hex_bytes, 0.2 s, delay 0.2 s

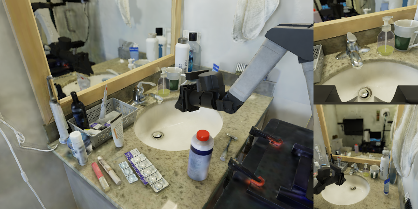R 91 430 725, -56 29 77, 82 10 56, 28. Camera 495, 0 50 86, 100 1 0

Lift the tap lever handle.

81780E8F78218297E89F8
